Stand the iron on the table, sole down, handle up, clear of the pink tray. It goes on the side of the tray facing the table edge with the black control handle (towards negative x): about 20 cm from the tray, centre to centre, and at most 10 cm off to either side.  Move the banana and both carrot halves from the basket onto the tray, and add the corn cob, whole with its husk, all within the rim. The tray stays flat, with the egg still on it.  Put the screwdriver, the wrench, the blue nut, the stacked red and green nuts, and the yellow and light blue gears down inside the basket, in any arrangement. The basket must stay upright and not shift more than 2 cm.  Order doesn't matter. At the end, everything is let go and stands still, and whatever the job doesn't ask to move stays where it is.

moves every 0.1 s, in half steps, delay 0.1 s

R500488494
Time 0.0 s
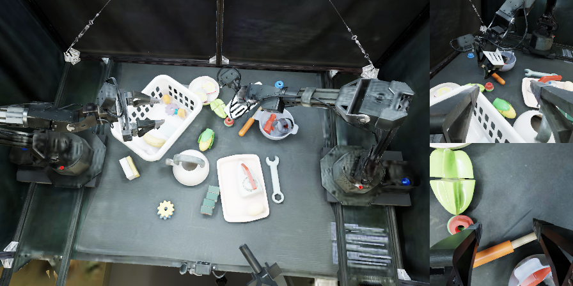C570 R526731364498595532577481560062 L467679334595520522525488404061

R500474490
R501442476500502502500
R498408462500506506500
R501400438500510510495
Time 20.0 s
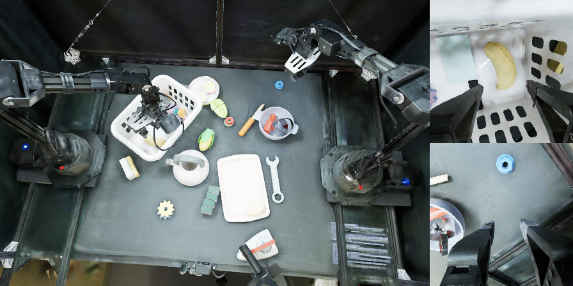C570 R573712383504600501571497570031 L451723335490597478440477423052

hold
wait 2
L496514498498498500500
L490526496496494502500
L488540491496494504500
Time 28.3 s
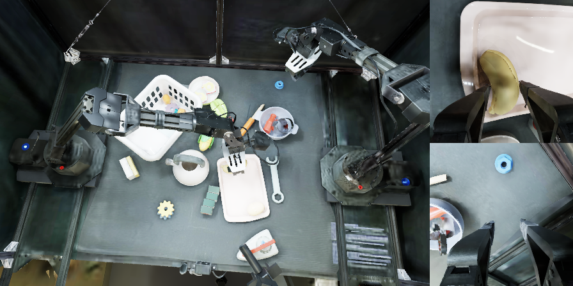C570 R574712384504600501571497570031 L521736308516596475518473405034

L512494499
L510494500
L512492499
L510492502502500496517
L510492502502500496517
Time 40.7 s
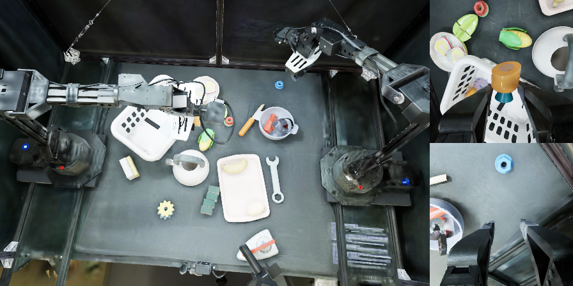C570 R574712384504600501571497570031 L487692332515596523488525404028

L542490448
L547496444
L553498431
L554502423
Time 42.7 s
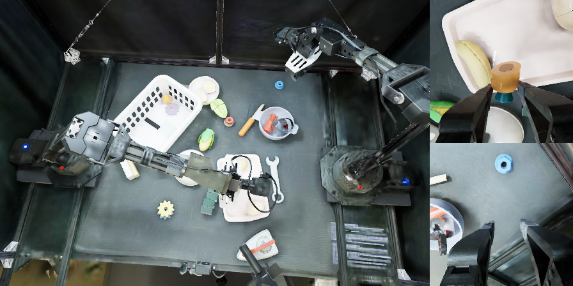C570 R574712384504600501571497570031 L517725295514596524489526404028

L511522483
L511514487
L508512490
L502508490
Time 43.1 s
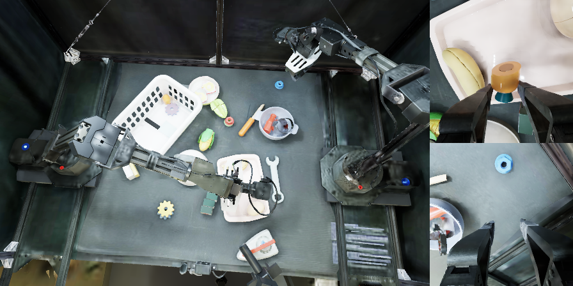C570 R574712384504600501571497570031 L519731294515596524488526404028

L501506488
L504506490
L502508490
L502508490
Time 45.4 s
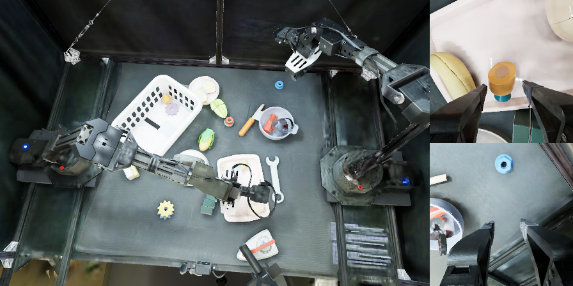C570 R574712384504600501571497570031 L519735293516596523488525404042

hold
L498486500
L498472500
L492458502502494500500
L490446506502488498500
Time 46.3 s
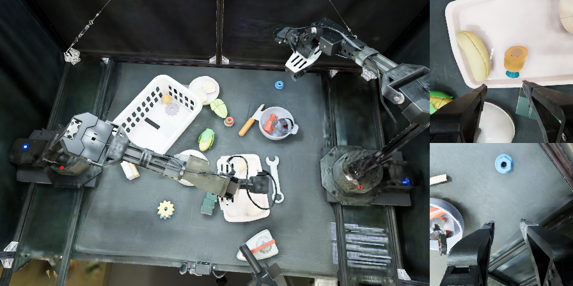C570 R574712384504600501571497570031 L515722296513595527504527404042

L476428533506456490500
L474430533506456492500
L470434541506456492500
L468438546506456490500
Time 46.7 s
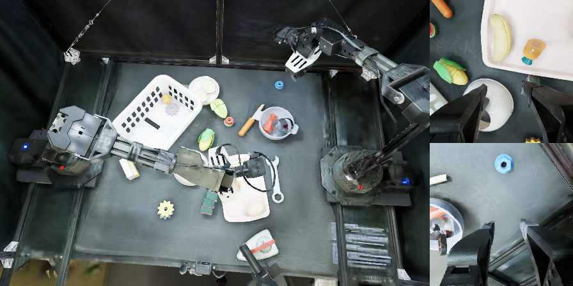C570 R574712384504600501571497570031 L509710300511594532530528409042

L465444554508454490496
L457456562510454492500
L451468562510456492500
L449474565510456490500
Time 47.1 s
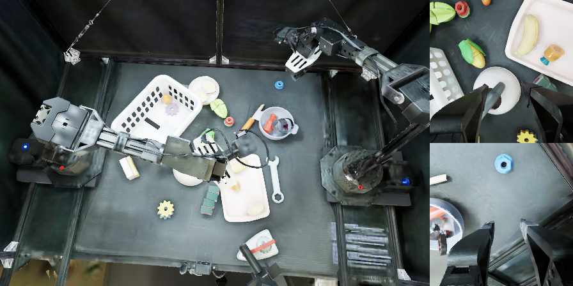C570 R574712384504600501571497570031 L503699307509592538555527421039

L445484569510456490500
L443492569510456490500
L443500571510456490500
L443506571511456487500
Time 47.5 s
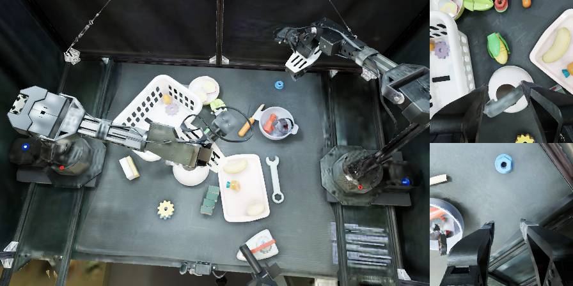C570 R574712384504600501571497570031 L493695316506590543575524439039

L443512569511458487495
L443518567511458487495
L443524567511458487500
L443524569513458487500
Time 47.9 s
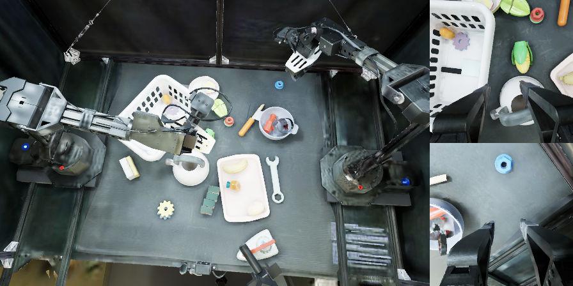C570 R574712384504600501571497570031 L481695328503587549592517464035

L443528567513460487500
L443530567513460485500
L443536567515462485500
L443538565515462485500
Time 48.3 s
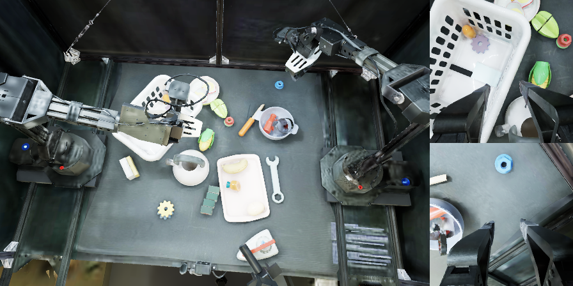C570 R574712384504600501571497570031 L473697336501584554599508485035

L445546561515462485500
L447552559515462485500
L451560556515464485500
L457566556515464485500
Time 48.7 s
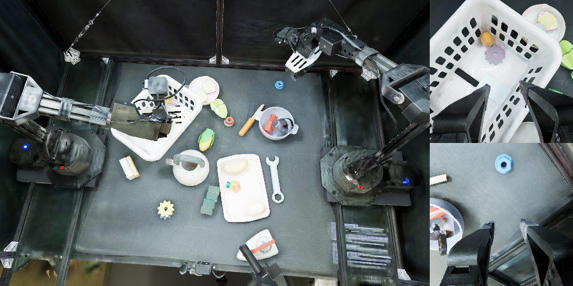C570 R574712384504600501571497570031 L463704346499579561599492511035

L463568556515466483500
L469570558515466485500
L476556543512478495500
L482554539508486502500
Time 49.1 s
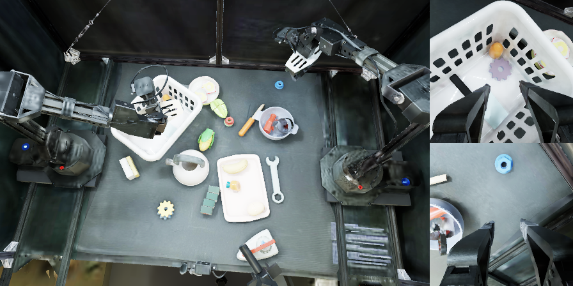C570 R574712384504600501571497570031 L459711353499575566593477528035

L486554537506490504500
L486554541506488504500
L486548533506490506500
L487544527504494508500
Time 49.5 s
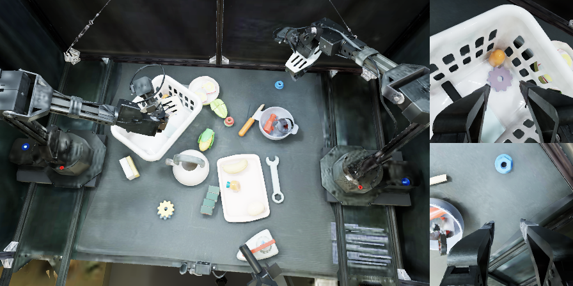C570 R574712384504600501571497570031 L459717358498573568590471534035

L487540523502498510500
L485540521502498510500
L485538521502498510500
L487538519502498510500
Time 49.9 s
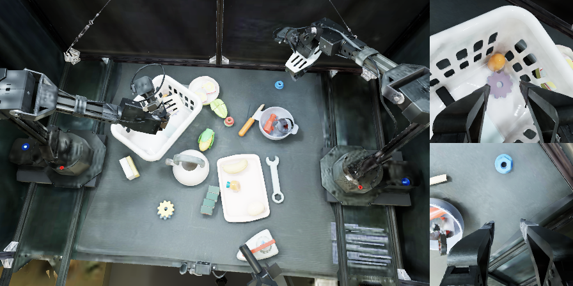C570 R574712384504600501571497570031 L459719361498573568589470534035

L485536519501498512500
L483536519501498512500
L485532515501498512500
L486528511500498510500
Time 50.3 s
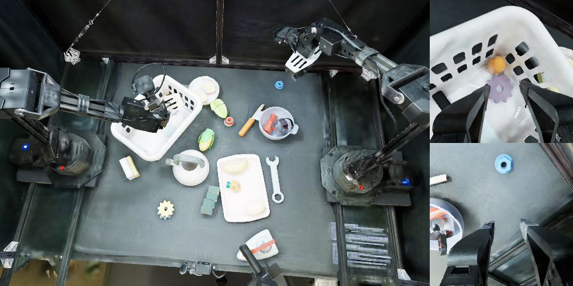C570 R574712384504600501571497570031 L459721363498573568589471534035

L484526507502498510500
L486526507502498510500
L486526507501498512500
L486526505501500512500
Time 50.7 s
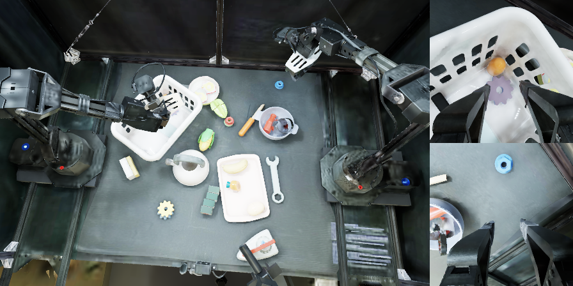C570 R574712384504600501571497570031 L458722363497573569590471534035

L488518505500498508500
L492510504
L494504502
hold
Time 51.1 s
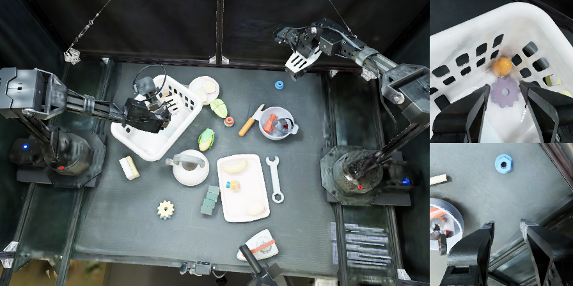C570 R574712384504600501571497570031 L457724364494573569590474535035

hold
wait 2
L498510502504506506500
L498520506506512510500
L499528518506510508500
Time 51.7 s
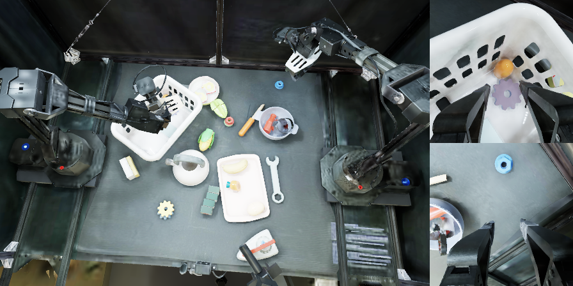C570 R574712384504600501571497570031 L456725364494571570591476533035

L503530524504508502500
L499528528
L499522522
L499518516
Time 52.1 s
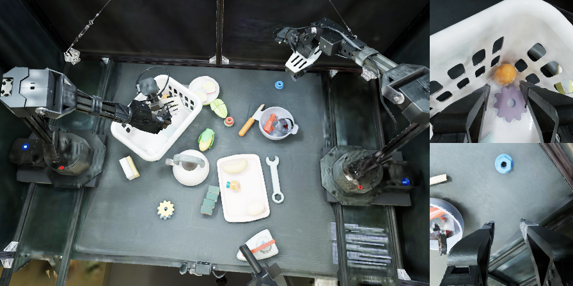C570 R574712384504600501571497570031 L456730368495570572593478528035

L503514514
L501514512
L501512512
L501512512
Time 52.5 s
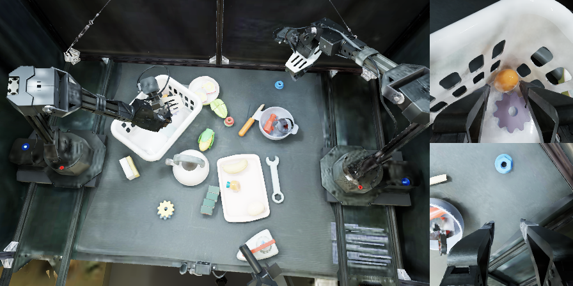C570 R574712384504600501571497570031 L456733371495570572593478528035

L503512512
L500508508
L500502504
L500502502
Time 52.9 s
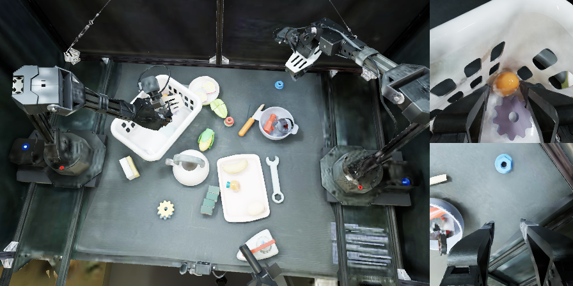C570 R574712384504600501571497570031 L456734373496570572593478528035

hold
hold
hold
hold
L500498502500500500465
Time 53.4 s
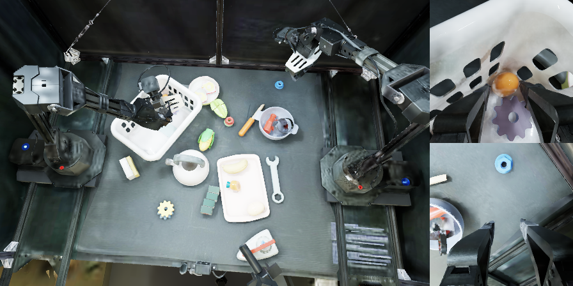C570 R574712384504600501571497570031 L456735373496570572593477528035

L500498502500500500465
L502498500500500500473
L502498498500500500474
L502498498500500500474
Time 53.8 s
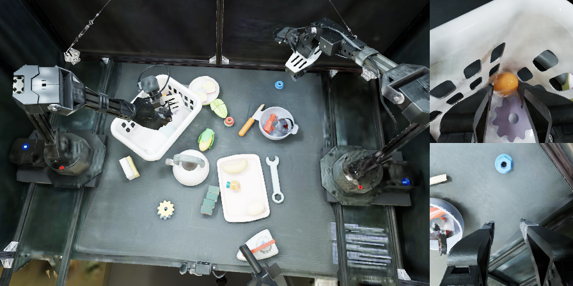C570 R574712384504600501571497570031 L456735373495570572593477528026

hold
L504488494
L504476492
L515442477
L524410467
L542390450498512498490
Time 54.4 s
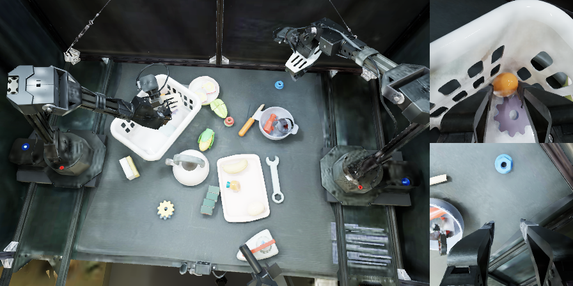C570 R574712384503600501571497570031 L455728371493570571593480529026

L549386440492520500490
L557386429490528500490
L560388423490532498490
L564400413490534498490
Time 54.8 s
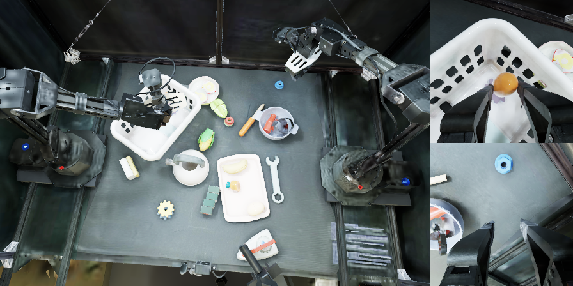C570 R574712384503600501571497570031 L463711360500573568598485516026

L570408407490534498490
L568428409492530496490
L562446417494526496490
L558456423496524496490
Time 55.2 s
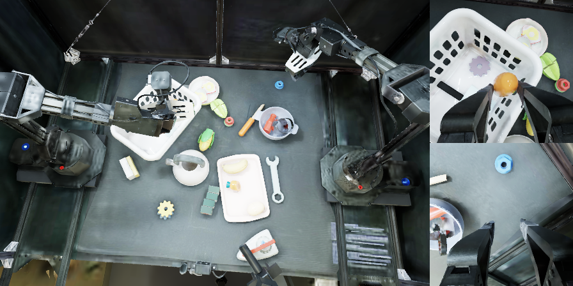C570 R574712384503600501571497570031 L473699346511577563599487499026

L542470448498518496490
L541480446498518498490
L547484440498520500490
L556482425498524500490
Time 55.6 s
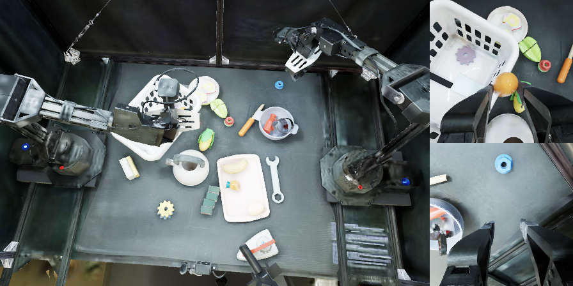C570 R574712384503600501571497570031 L478696339516578561599487491026

L543486442498518498490
L545488442498518498490
L549490438500520498490
L556490423500524498490
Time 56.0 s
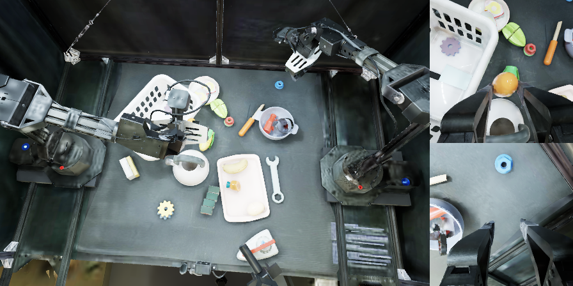C570 R574712384503600501571497570031 L485695329521579558597488481026

L543490438500520496490
L541492440500520496490
L549494438500522496490
L556496425500526498490
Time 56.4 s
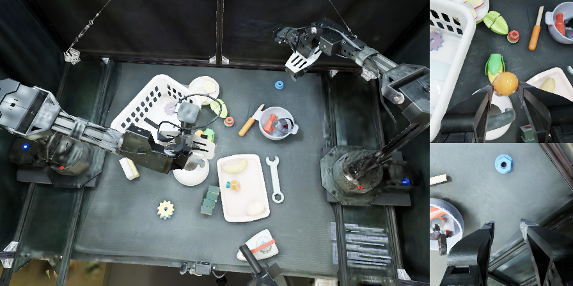C570 R574712384503600501571497570031 L492696319527579555594489469026

L543494438500520496490
L543496438500518496490
L549498434500520496490
L554502423500524496490
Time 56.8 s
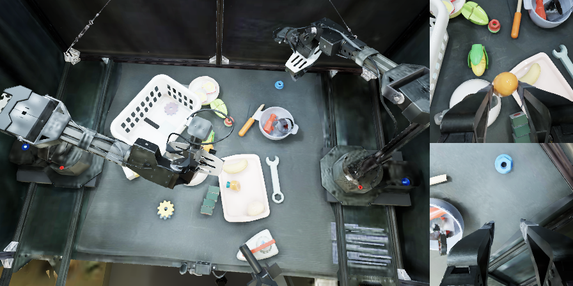C570 R574712384503600501571497570031 L499697309533579553591490459026

L541498438500520494490
L541502438502520494490
L547506434502522494490
L555512427504526494490
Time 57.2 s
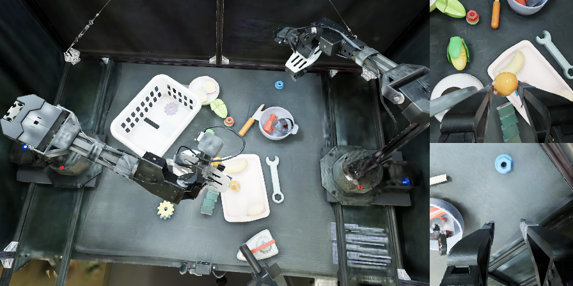C570 R574712384503600501571497570031 L505700300538578549586490450026

L541504440502520494490
L537514446502520494490
L539524444504522492490
L545536438504526492490
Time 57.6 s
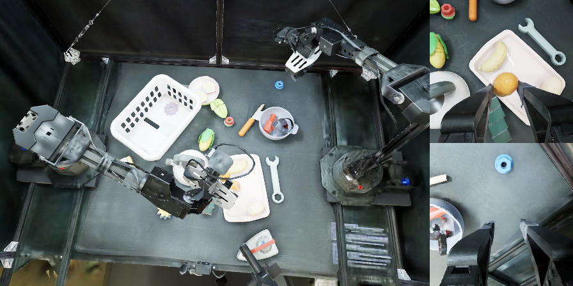C570 R574712384503600501571497570031 L510705293543577547580491441026

L534520448502520492490
L528528455502516494490
L528538461502514494490
L530552459502516492490
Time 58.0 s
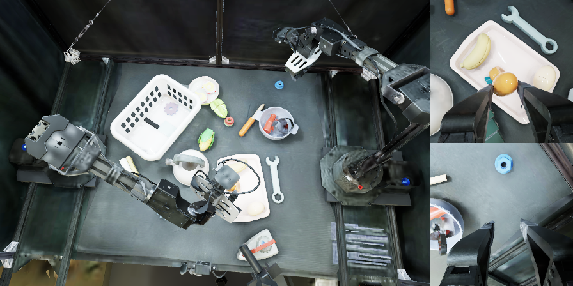C570 R574712384503600501571497570031 L515714286548576544574492433026

L528554459500512492490
L522550465500508494490
L519544471
L519528475498502494490
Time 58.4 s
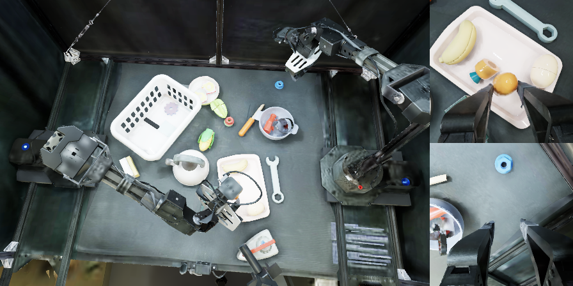C570 R574712384503600501571497570031 L518725282550575543571492430026

L517518479498502494490
L515510483498504494490
L515506485498504494490
L513500485496502494490
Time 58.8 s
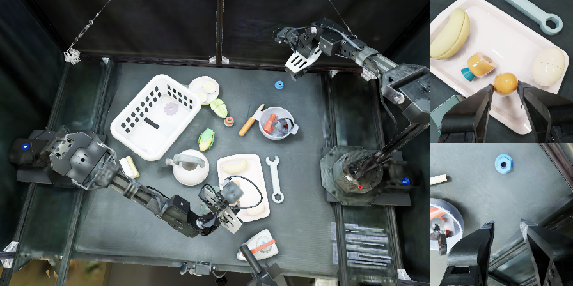C570 R574712384503600501571497570031 L519731281551575543571493430026

L511500487498502494490
L514498489498502494490
L514498489498502494490
L512502489498502494490
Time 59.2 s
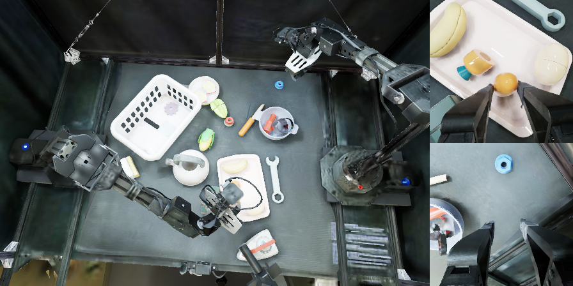C570 R574712384503600501571497570031 L519734281551575543570493429026

L511492487498502494490
L512488489498502494490
L510488490498502494490
L509488488496502494490
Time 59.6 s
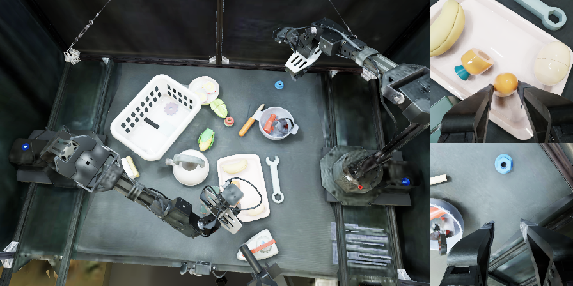C570 R574712384503600501571497570031 L520735281551575543570492429026

L507486488496502494517
L508488490498502496517
L508486492498502496514
L506490494
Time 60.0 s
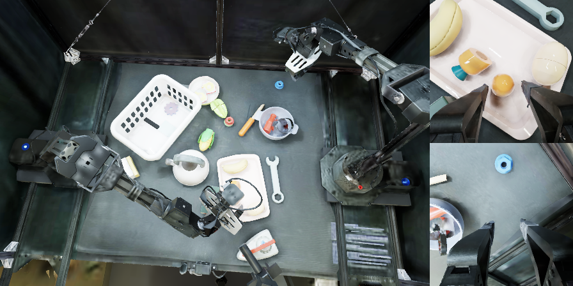C570 R574712384503600501571497570031 L520735281552574542570491429040

L504490494
L504490496
L504490498
L502490498
L502492498
L502492498
L502494500
L500494498
L502494498
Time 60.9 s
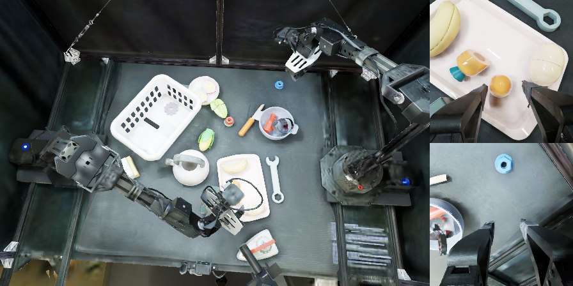C570 R574712384504600501571497570031 L521734280553574541570490429041

hold
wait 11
L500486502
L500474506
L501450514498498502500
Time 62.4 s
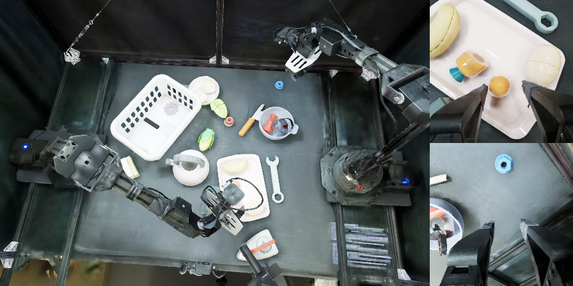C570 R574712384504600501571497570031 L521733280553574541569489429041

L501430526498498506500
L500424552494494510500
L500428576491490512500
L502450590491490512500
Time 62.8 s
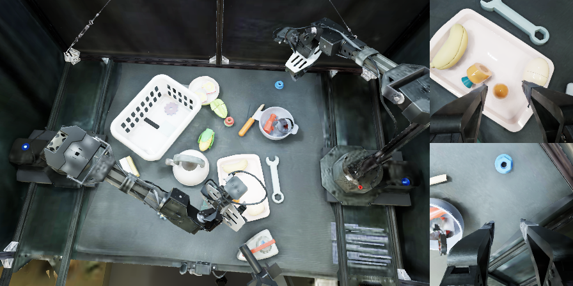C570 R574712384504600501571497570031 L521721283551577539570490429041

L502466592493490512500
L502480590493492512500
L501488560494494508500
L503488562494494506500
